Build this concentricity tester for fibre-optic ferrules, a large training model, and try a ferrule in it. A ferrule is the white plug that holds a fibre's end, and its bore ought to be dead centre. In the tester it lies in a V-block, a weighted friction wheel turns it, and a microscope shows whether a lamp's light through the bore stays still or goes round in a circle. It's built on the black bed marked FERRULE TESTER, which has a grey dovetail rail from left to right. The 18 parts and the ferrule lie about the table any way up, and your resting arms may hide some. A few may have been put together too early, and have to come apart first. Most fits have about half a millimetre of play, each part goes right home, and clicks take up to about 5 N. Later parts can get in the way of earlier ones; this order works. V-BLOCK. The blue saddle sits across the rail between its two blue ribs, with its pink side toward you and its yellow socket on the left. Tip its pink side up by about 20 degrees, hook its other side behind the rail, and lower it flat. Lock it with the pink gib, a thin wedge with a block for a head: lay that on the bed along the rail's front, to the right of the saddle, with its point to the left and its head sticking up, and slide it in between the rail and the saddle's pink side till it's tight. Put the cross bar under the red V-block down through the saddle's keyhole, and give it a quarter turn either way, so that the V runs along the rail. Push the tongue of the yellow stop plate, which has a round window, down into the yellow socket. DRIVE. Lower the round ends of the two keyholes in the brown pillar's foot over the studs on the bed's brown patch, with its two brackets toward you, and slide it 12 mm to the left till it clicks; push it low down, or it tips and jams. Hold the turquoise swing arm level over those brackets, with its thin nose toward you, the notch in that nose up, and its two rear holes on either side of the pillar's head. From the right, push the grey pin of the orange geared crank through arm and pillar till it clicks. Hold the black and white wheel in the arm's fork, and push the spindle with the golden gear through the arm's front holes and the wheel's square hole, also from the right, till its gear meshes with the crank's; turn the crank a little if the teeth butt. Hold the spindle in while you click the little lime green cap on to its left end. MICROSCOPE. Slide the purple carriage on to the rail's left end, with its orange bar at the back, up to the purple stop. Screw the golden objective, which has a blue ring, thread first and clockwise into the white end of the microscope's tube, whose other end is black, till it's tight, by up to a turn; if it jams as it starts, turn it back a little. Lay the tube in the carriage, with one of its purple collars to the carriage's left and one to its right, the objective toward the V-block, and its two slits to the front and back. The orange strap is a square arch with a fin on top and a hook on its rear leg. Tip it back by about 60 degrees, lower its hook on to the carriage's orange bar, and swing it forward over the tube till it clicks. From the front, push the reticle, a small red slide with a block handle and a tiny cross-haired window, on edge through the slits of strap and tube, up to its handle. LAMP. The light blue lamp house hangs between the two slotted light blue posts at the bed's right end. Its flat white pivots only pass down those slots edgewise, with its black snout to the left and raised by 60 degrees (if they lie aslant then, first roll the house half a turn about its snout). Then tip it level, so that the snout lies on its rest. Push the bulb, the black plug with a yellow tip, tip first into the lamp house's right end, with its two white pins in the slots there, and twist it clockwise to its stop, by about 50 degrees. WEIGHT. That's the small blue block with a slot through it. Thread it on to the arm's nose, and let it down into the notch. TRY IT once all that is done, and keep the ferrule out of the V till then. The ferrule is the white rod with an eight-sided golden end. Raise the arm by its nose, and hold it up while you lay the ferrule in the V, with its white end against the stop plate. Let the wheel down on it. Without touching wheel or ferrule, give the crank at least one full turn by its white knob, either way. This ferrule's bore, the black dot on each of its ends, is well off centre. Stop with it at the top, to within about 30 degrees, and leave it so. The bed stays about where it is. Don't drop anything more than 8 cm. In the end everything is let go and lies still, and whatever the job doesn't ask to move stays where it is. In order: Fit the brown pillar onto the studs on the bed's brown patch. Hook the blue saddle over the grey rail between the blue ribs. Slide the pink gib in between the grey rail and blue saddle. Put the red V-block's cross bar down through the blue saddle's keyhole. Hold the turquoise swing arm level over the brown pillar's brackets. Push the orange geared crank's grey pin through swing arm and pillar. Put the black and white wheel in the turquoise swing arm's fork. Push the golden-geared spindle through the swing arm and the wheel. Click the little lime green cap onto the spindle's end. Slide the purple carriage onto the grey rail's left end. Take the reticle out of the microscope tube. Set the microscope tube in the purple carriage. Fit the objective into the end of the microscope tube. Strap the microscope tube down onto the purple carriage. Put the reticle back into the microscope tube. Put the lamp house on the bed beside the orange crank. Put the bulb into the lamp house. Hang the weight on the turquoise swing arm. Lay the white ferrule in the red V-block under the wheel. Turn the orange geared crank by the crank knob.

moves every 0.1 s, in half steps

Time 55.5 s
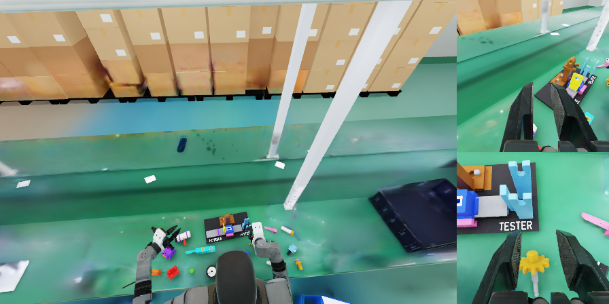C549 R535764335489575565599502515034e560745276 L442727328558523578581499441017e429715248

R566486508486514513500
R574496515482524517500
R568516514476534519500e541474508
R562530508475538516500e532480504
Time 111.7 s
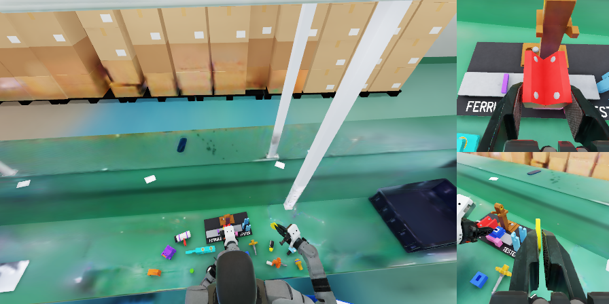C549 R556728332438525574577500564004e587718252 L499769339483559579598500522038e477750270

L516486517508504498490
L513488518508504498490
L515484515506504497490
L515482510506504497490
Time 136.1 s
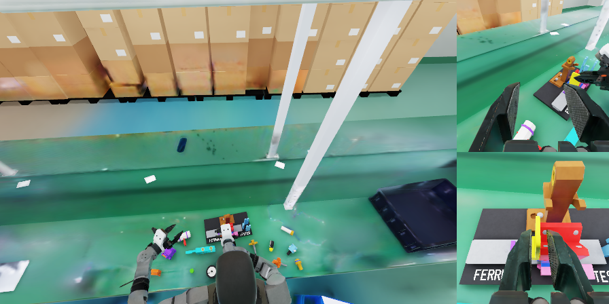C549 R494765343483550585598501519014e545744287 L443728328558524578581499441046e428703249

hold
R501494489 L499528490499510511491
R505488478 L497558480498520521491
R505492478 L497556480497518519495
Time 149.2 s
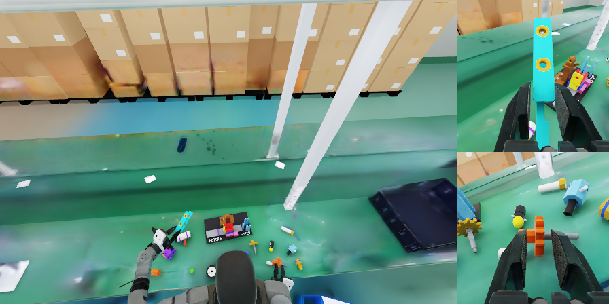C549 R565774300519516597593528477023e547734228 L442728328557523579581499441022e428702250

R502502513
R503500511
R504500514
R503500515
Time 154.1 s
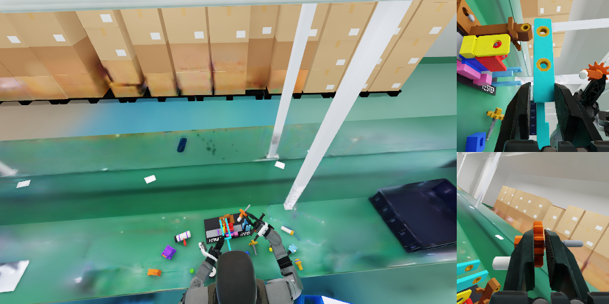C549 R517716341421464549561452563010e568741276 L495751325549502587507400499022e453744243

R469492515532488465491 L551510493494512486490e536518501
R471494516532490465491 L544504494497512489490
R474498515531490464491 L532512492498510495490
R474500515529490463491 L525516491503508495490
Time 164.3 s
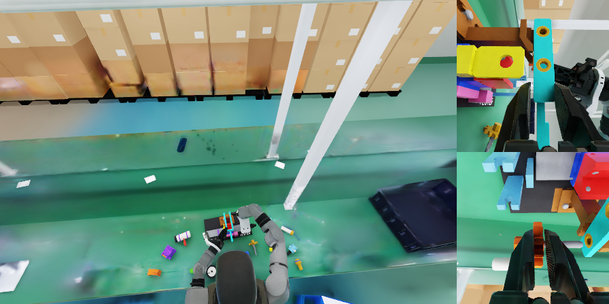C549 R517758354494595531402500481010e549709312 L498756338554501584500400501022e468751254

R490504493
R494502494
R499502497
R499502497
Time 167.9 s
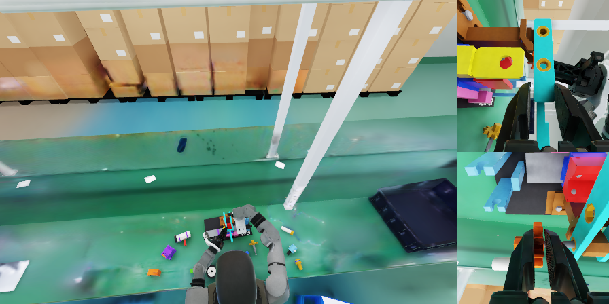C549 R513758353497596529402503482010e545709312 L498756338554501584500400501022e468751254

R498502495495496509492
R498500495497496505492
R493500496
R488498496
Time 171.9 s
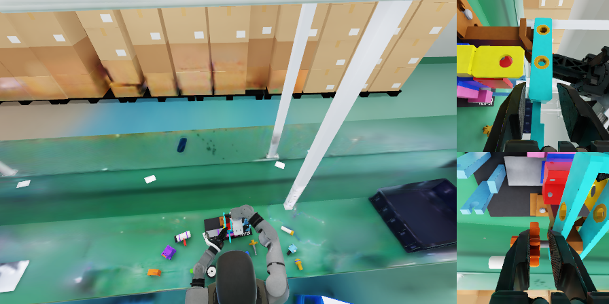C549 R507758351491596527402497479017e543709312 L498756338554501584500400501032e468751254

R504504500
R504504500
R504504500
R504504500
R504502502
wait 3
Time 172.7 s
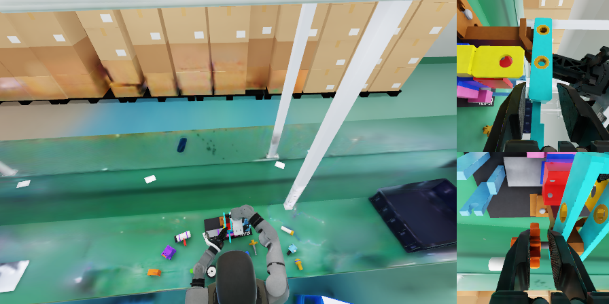C549 R507758351491596527402497479016e543709312 L498756338554501584500400501032e468751254

hold
R507490504501502494500
R511480506500502491500
R510472507500502491500
R510472507
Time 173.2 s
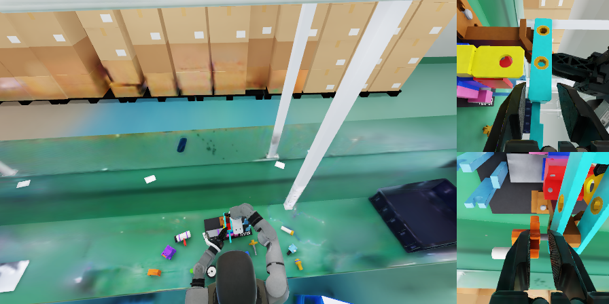C549 R507755352494596527402499479016e541707312 L498756338554501584500400501032e468751254

R506480514
R503486520
R506494519
R509500512
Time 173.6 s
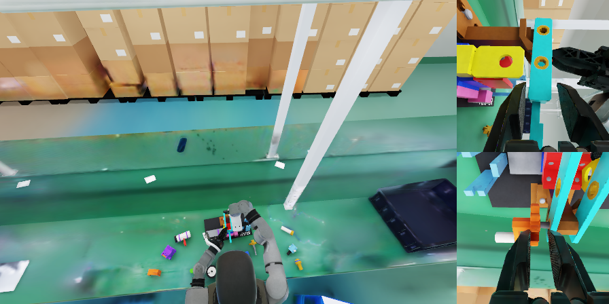C549 R507753354494596526402500479016e536703312 L498756338554501584500400501032e468751254

R505502507
R498500504
R494498503
R492498502
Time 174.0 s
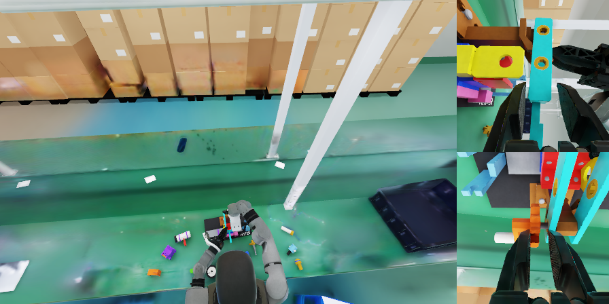C549 R505753354495596526402501479016e534703312 L498756338554501584500400501032e468751254

R490498501
R491498500
R488496498501500503500
R484494496499498506500
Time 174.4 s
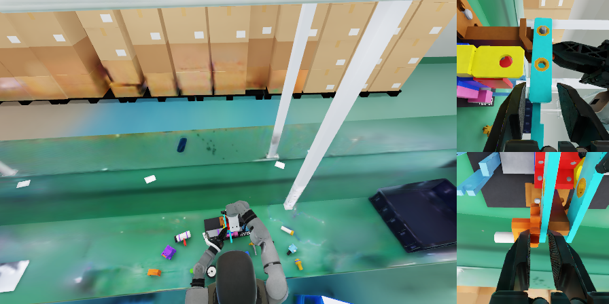C549 R503753353495596527402501479017e532703312 L498756338554501584500400501032e468751254

R477494492498496508500
R470494488496494512500
R473492490497494510500
R475492491497494510500
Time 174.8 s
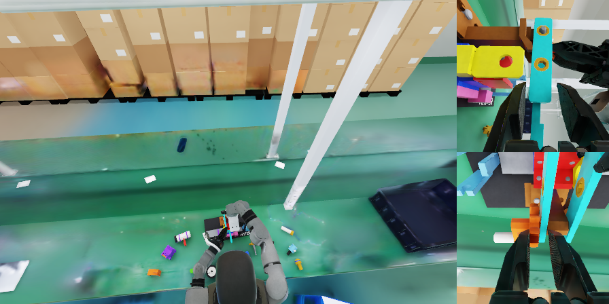C549 R503753353495596526402500480017e532702312 L498756338554501584500400501032e468751254

R487494495499496506500
R494494499501498503500
R496496500502498501500
R499496502500500500500
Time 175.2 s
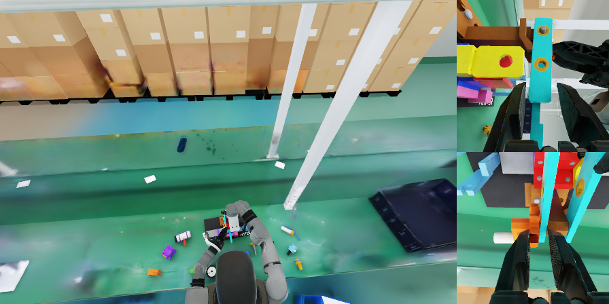C549 R503753353495596526402500479018e532702312 L498756338554501584500400501032e468751254

R504498502500502500500
R509498505
R509498505501502498500
R512498507
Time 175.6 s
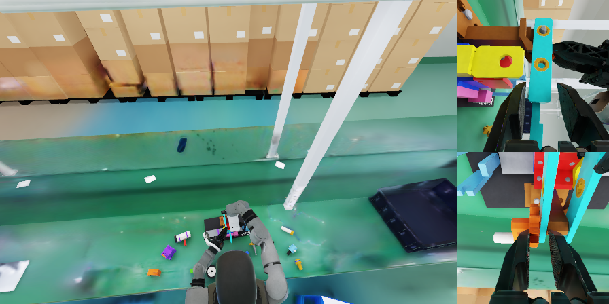C549 R503753353494596526402500479017e532702312 L498756338554501584500400501032e468751254

R515498506
R515496506
R512496507
R511498506
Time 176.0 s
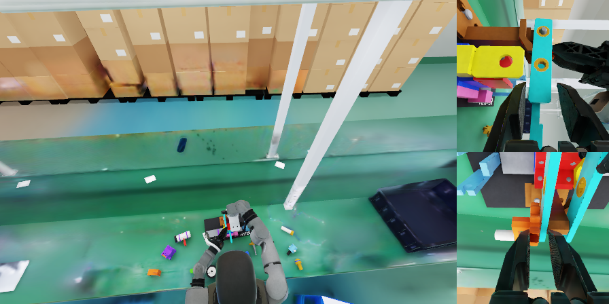C549 R504753353494596526402499479017e533702312 L498756338554501584500400501032e468751254

R511498506
R511498506
R511498506
R509498505
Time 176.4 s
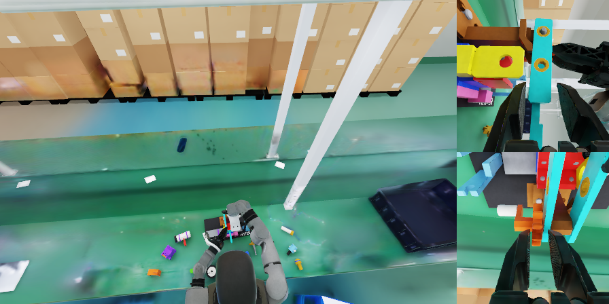C549 R505753354494596526402500479017e533702312 L498756338554501584500400501032e468751254

R507498504
R504498502
hold
hold
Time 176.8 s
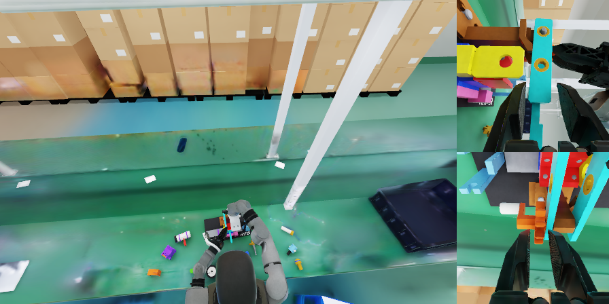C549 R505753354495596527402501480017e533702312 L498756338554501584500400501032e468751254

hold
hold
hold
R500502500 L492500489
L485500478
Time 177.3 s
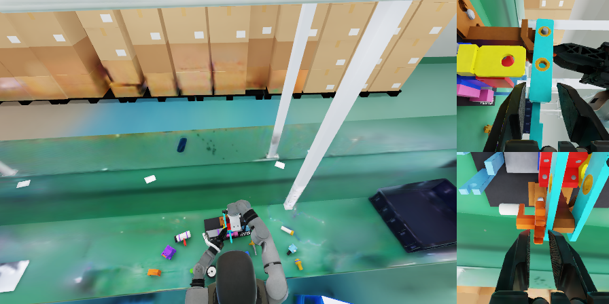C549 R505753354495596526402500480017e533702312 L498757337554501584500400502032e468751253

L480496469
L479492468
R499486497 L466490475507500504500
R501472494 L453488482510498510500
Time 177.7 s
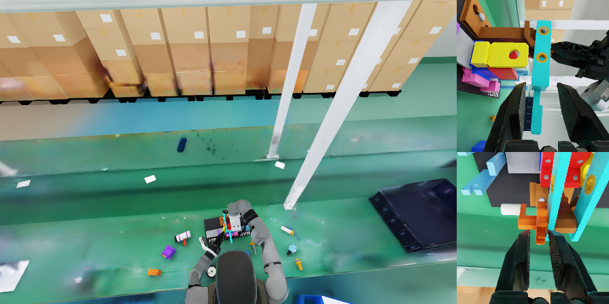C549 R506752354496596526402501480017e534702312 L493757332554501584502400500032e465750248

R493462487500496500500 L434482492515496522500
R486460483502492501500 L424476498518496530500e467490494
R487472486502494501500 L440480502515496524500e479494500
R467478478502482501540 L441478500517496527500
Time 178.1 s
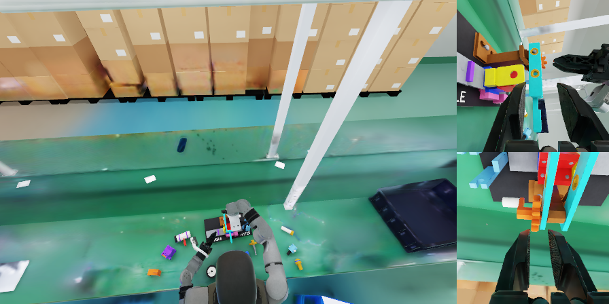C549 R504747352496596527403502476023e535701312 L483754331553501585515401492032e460748247

R449484464502470496540 L433476498518496535500
R436492450504458493540 L424470498522496544500
R435498444506454492522 L426468499522496544500
R438510442506452492510 L433468498522498544500
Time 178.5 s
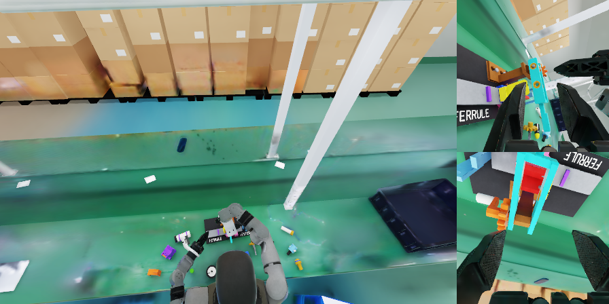C549 R494746344493596528411507455070e532701312 L472749330552503585537409481032e453745247

R441518441507452495500 L435470499522498544500
R463514460505470496500 L455480499516496529500
R467520460505470498500 L455480499515496531500
R463526451504464500500 L454476498518498535500
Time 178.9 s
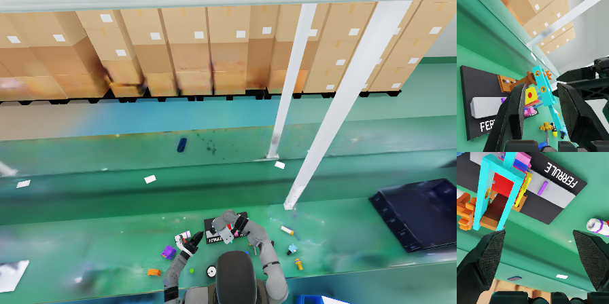C549 R487749336489595529423510437071e530704311 L465746330552505585553420472032e448742246

R469522461504470500500 L460480499513498530500
R471522457505468503500 L459478501515498531500
R473528449504464505500 L457474500518500535500
R470538434503456506500e510526499 L451470499521502545500
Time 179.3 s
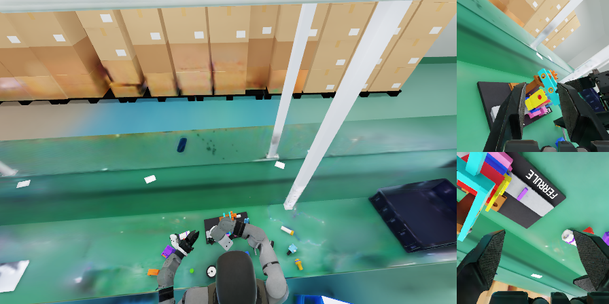C549 R482754327482594528438512422071e530708311 L460742329553507585566434464032e444739246

R473538431502454508500e510526499 L451470499523504546500
R482540429501454510500 L452470497520504547500
R490542429501454512500 L451468499521504545500
R495542429500454513500 L452468497519506544500
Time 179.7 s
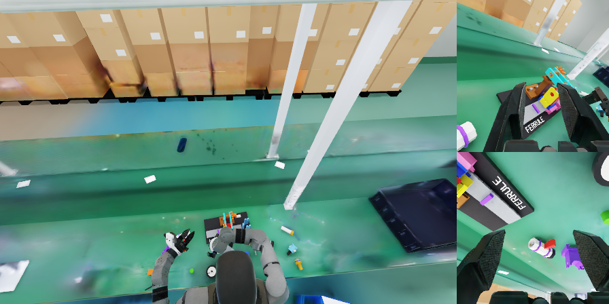C549 R480762315471593521461508408071e533714310 L455738329556511582577456453032e439734246

R499540429500456513500 L454468498519506544500
R500528450501468512500 L462476500514504533500
R502526449498472512500 L462476498513502530500
R505526448498474512500 L463476501512502529500
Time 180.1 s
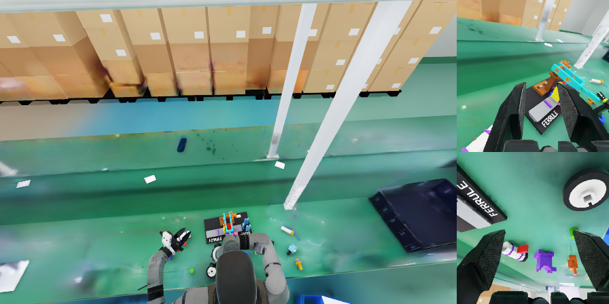C549 R481768305462591513479505402071e537720308 L451735328558515580580474446032e436731247

R507528445496474512500 L463472501511504531500
R499518459499480511500 L468476501508502523500
R500514466497486510500 L468474501509500521500
R500512470495490509500 L470474502508500518500
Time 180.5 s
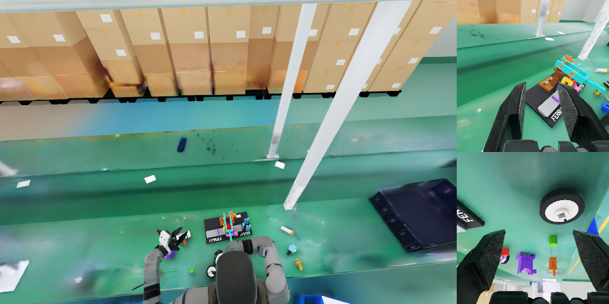C549 R482772298456590507491503400071e541724307 L448733328560519578580485442032e434728248

R500510470495492509500 L470474502508500518500
R498508474496492507500 L471476503508498515500
R498506478498494508500 L474476502509498514500
R498504483497494505500 L476478503507498513500
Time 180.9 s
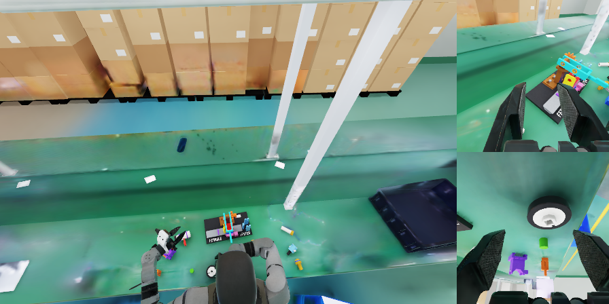C549 R483774295454589504495501400071e542726306 L446731327560521577580491440032e433726248

R498504483497496505500 L478480504507498513500
R498502483497496505500 L478480504507498513500
R498502483496496507500 L478480504508498511500
R499502486497496505500 L478478504506496510500
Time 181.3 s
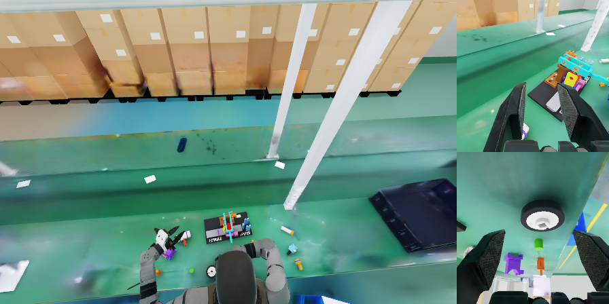C549 R483775293452588502497501400071e544727305 L445730327560523577579495439032e433725249

R497500489497498505500 L480482503505496507500
R496500491e501496503 L483484502505496507500
R495498493e501496503 L483488502504496505500
R497498494 L483486502504496505500
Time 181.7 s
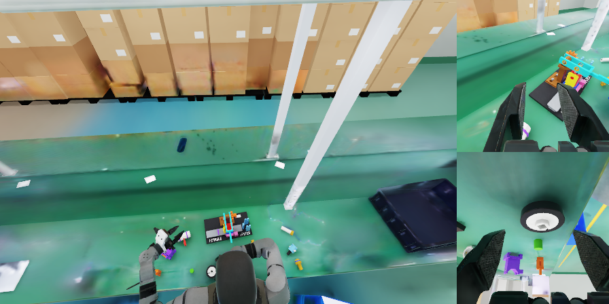C549 R483775293451587502498501400071e544727305 L444729327560523577579497439032e432725249

R495496493 L483486502504496505500
R495496493 L487490502504496505500
R496498495 L493494501
R497498496 L497496501
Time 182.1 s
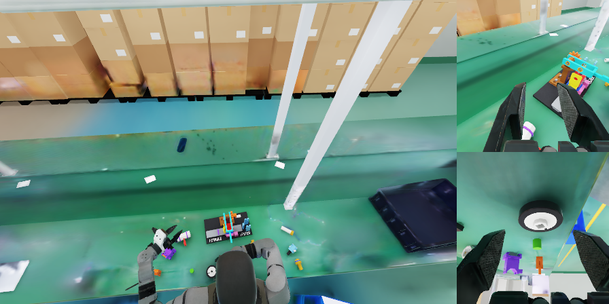C549 R483775292451587502498500400071e544727305 L443728328558522578580499440032e432724249

hold
hold
hold
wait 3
R491512500500504500500
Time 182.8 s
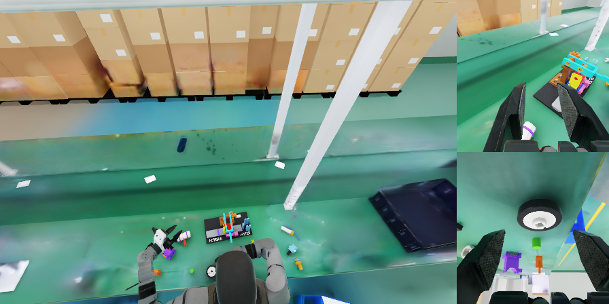C549 R483775292450587501497500400071e544727305 L443728328558523578580500440032e432724249

R485524499499510502500
R487524500500510500500
R491524504
R491522504
